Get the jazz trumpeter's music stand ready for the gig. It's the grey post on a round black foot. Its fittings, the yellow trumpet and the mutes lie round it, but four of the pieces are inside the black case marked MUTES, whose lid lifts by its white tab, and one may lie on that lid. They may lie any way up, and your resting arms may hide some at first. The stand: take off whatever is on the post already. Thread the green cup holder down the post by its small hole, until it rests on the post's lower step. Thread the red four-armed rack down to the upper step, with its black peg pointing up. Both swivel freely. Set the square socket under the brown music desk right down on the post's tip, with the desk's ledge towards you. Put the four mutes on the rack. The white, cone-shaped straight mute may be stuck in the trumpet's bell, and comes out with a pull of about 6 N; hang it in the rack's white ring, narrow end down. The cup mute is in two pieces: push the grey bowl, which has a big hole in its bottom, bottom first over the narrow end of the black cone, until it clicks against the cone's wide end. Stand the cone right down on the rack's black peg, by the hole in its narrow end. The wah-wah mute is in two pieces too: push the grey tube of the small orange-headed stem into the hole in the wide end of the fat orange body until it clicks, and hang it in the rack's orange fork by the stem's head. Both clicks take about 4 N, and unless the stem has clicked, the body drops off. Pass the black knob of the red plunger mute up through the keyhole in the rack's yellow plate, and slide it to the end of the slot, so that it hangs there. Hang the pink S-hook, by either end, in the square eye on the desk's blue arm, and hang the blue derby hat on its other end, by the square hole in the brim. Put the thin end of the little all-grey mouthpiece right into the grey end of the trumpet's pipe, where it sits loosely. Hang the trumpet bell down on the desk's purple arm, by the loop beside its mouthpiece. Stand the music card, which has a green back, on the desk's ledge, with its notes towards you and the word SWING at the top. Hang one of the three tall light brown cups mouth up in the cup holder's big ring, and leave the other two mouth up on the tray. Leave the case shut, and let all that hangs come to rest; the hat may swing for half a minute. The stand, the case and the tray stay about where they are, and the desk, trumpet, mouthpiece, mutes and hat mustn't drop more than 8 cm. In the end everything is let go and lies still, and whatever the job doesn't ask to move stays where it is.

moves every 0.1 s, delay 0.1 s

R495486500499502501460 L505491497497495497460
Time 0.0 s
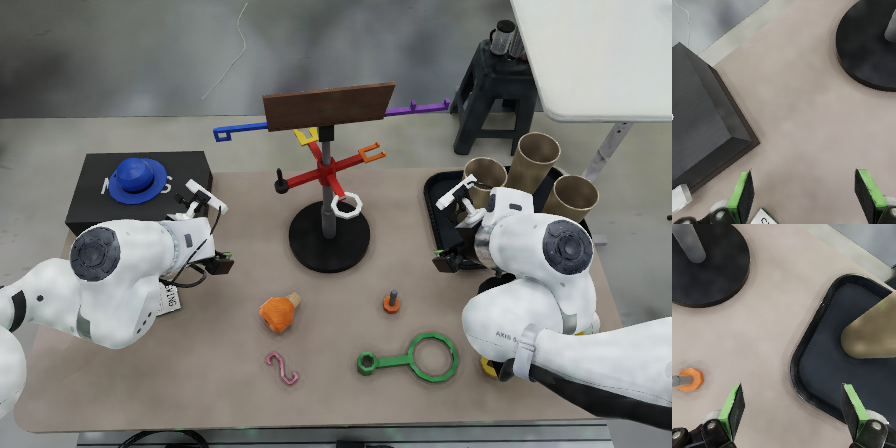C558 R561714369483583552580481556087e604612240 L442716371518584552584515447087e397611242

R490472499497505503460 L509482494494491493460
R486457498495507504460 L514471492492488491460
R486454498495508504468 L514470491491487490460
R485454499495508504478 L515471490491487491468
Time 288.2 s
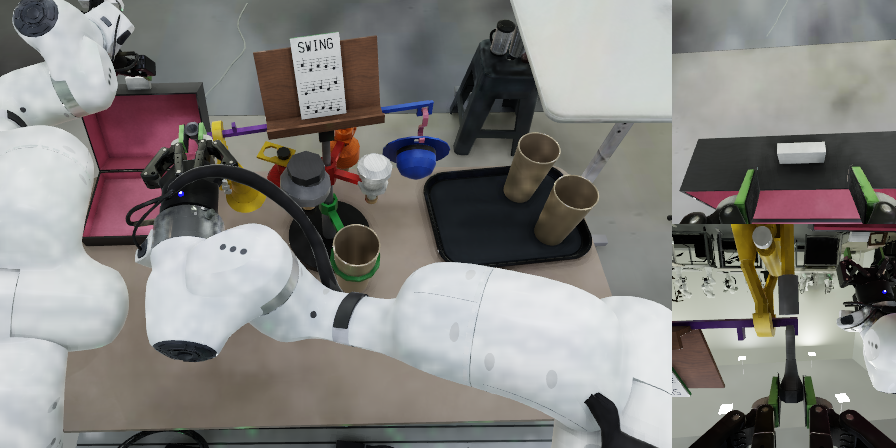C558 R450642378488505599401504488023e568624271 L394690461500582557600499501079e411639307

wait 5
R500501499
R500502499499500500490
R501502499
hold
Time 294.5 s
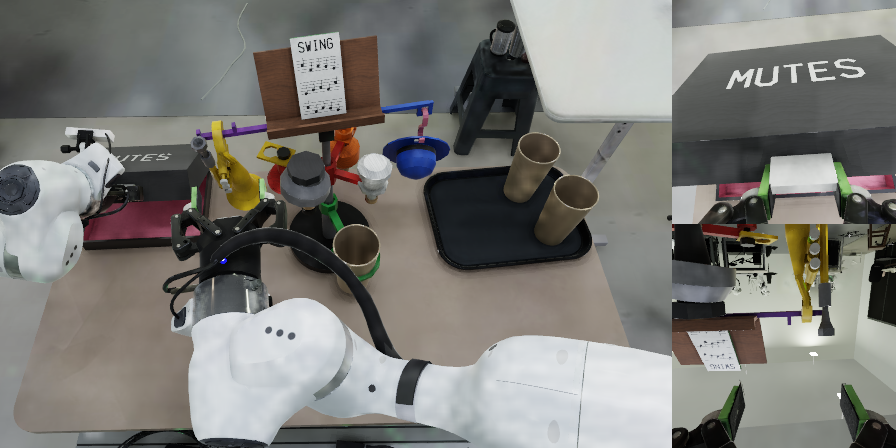C558 R466643354488506599401503488087e584614253 L395713398500582557600500500051e390612259

L498531484
L498520492
L498516495
L498517496
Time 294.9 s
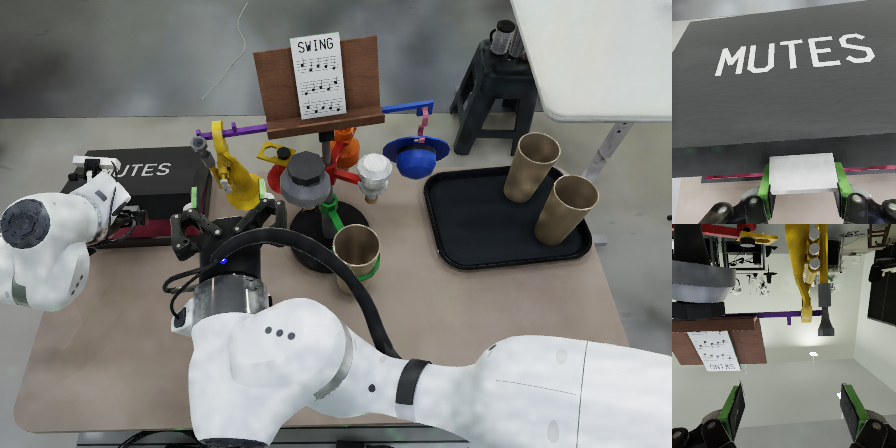C558 R466643354488506599401503488087e584614254 L395723392500582557600499500051e392612261

L498520494
L497514497
L497509499
L497509499
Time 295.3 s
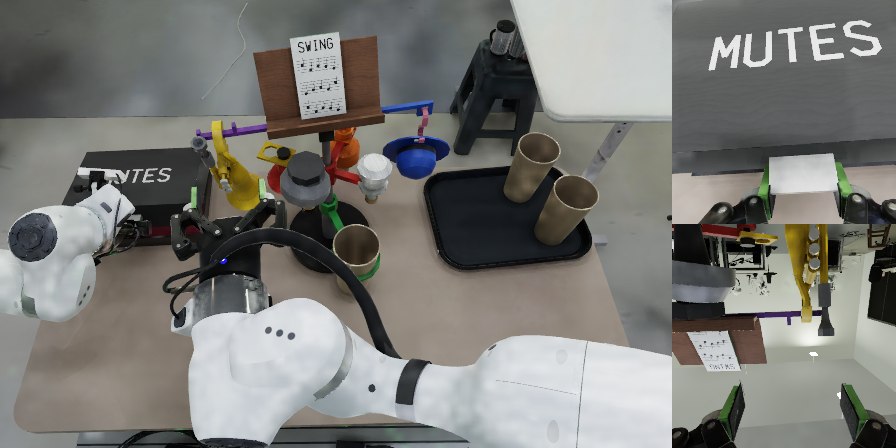C558 R466643354488506599401503488087e584614254 L396729390500582557600499500051e394612264

L498510498
L498509498
L498508499
L498509499
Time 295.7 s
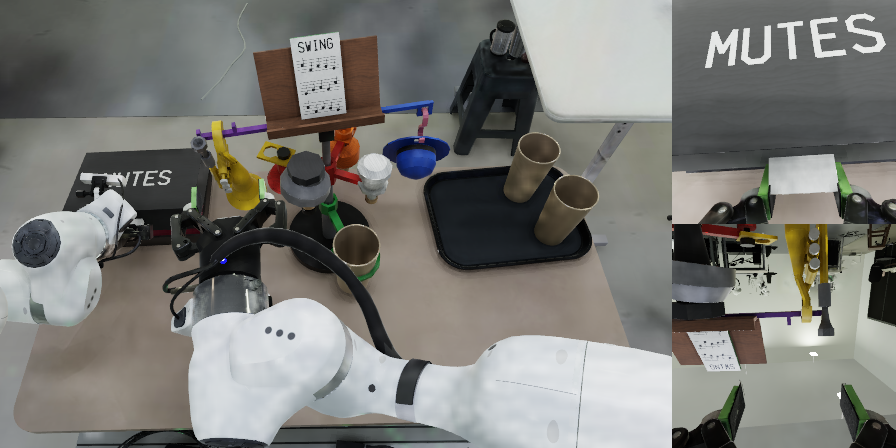C558 R466643354488506599401503488087e584614254 L395732389500582557600500501051e395613266

L498508499
L497505500
L497502500
L497501500500500500527
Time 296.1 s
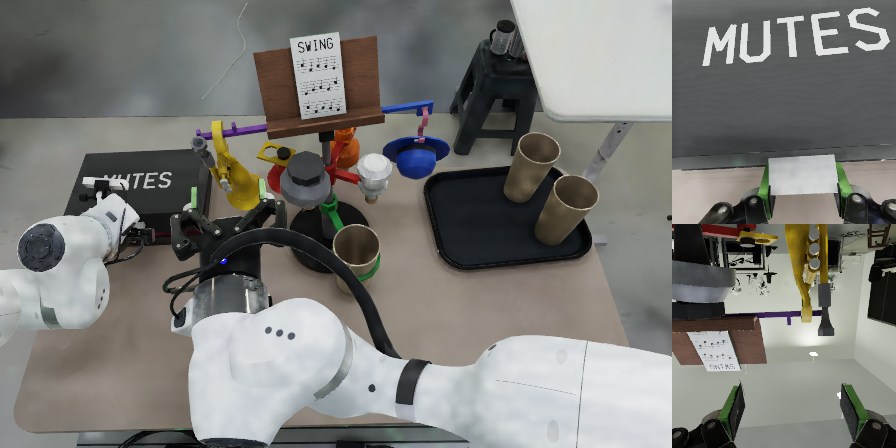C558 R466643354488506599401503488087e584614254 L396734389499582557600500501051e397613267

L497501500500500500527
L497501500500500500527
L499501500500499499520
L501501500500500499511
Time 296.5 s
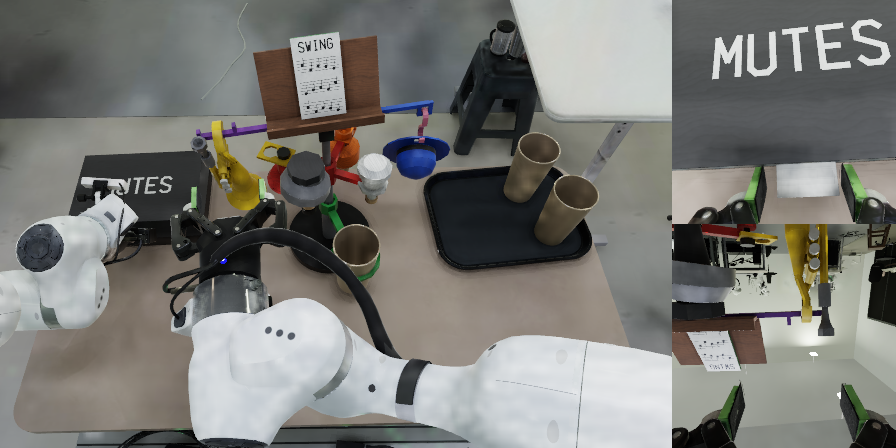C558 R466643354488506599401503488087e584614254 L395734389499582557600500501073e397613267

hold
hold
hold
L500494496
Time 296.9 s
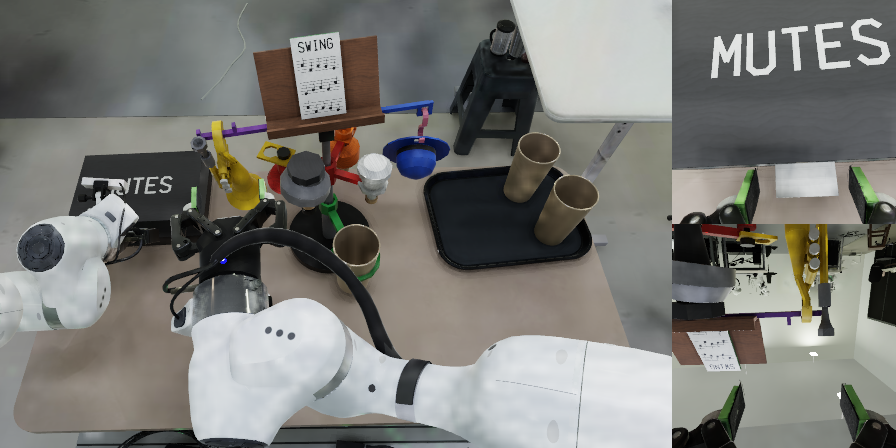C558 R466643354488506599401503488087e584614254 L395734389499582557600500502079e397613267

L500493495
L500489492
L501492493
L502481487500499501508
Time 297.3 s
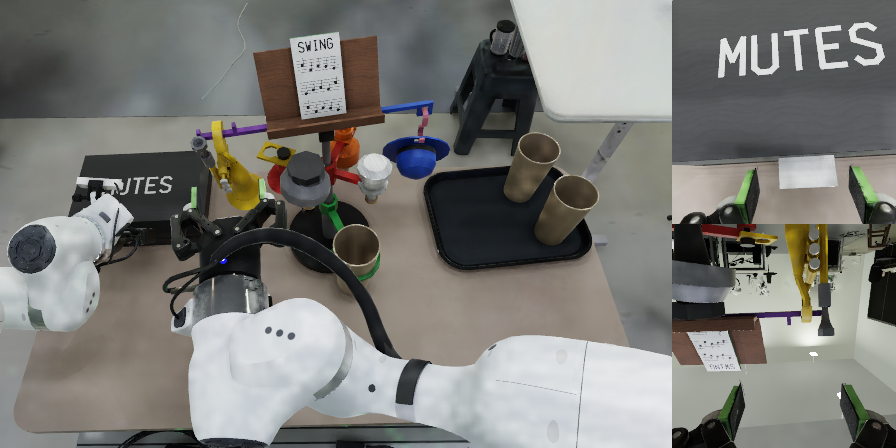C558 R466643354488506599401503488087e584614254 L395731387500582557600499501079e394612262

L500471480500499501509
L499459476499500501507
L500456478
L502474488
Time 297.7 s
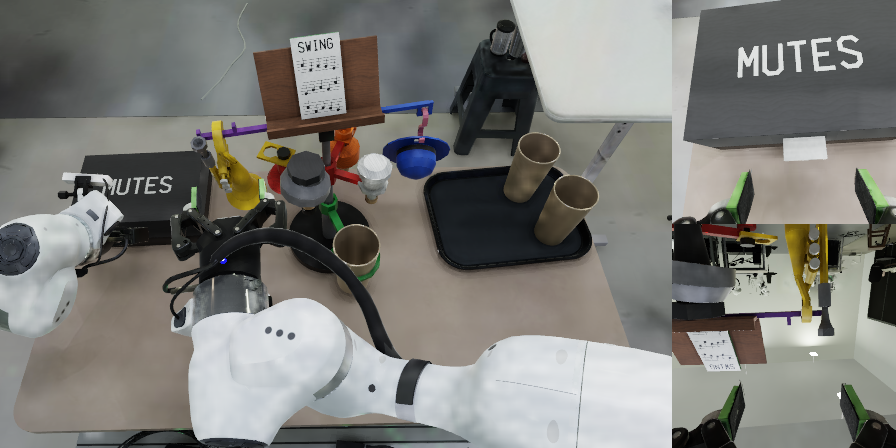C558 R466643354488506599401503488087e584614254 L395718380499582557600500502087e391611248

L501494496
L502507501
L501502502
L500498500
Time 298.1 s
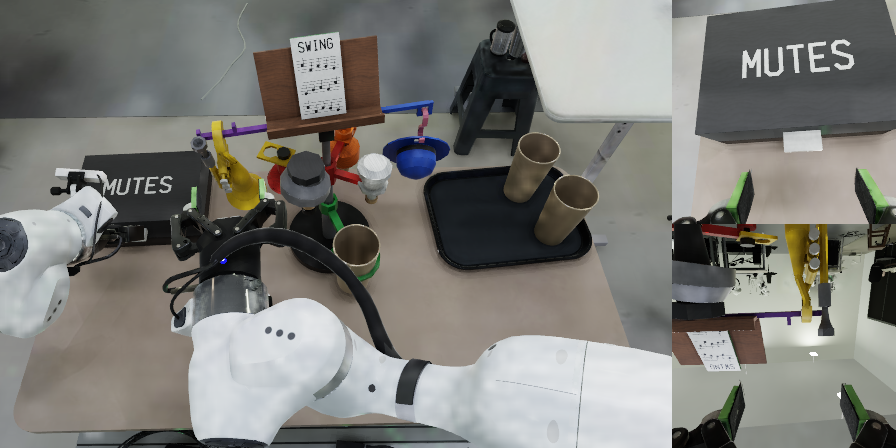C558 R466643354488506599401503488087e584614254 L395714378499582557600500501087e390611241

hold
hold
hold
hold
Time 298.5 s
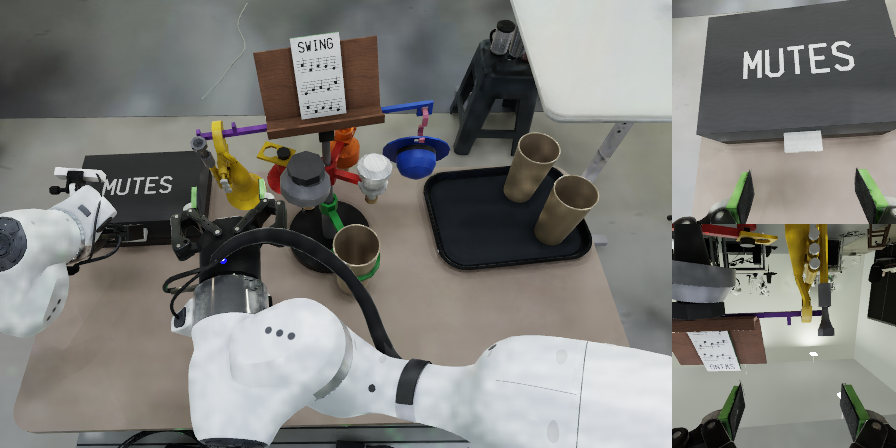C558 R466643354488506599401503488087e584614254 L395714378499582557600500501087e389611240

hold
hold
hold
hold
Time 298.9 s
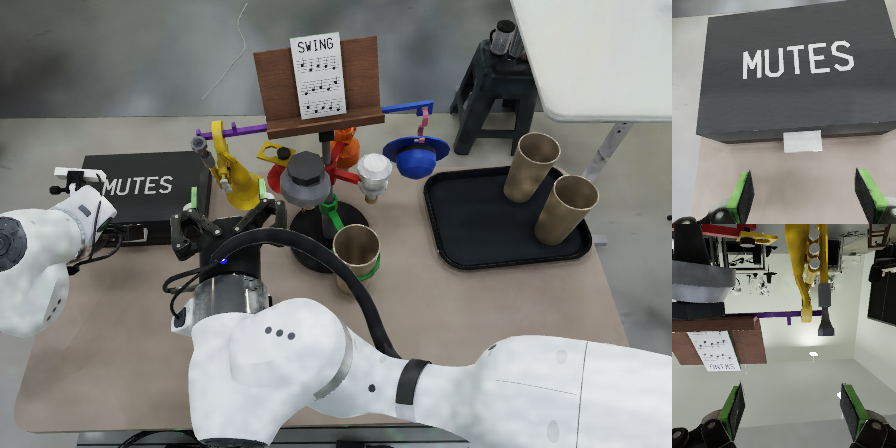C558 R466643354488506599401503488087e584614254 L395714378499582557600500501087e389611240

hold
hold
hold
hold
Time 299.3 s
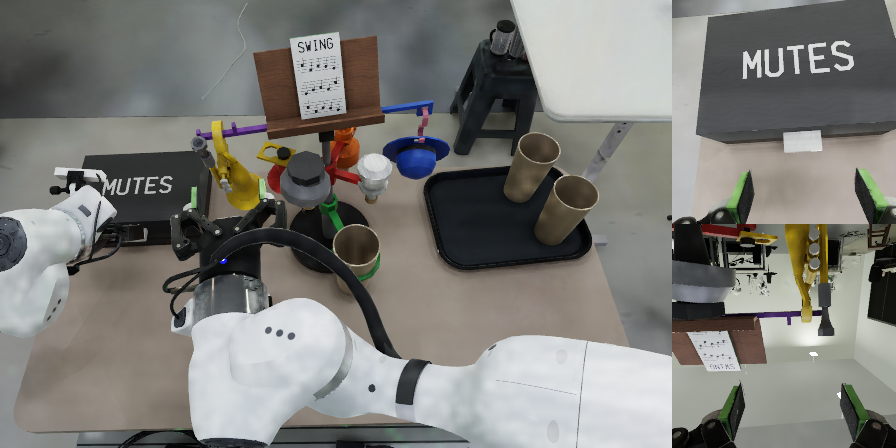C558 R466643354488506599401503488087e584614254 L395714378499582557600500501087e389611240

hold
hold
hold
hold
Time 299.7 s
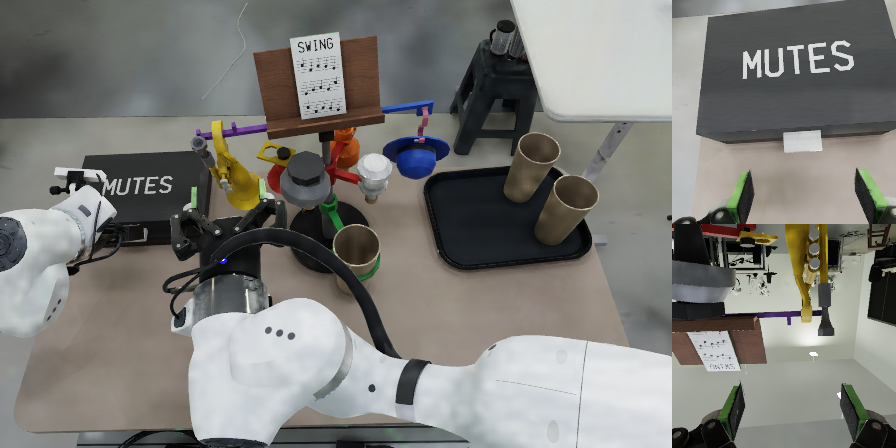C558 R466643354488506599401503488087e584614254 L395714378499582557600500501087e389611240

done
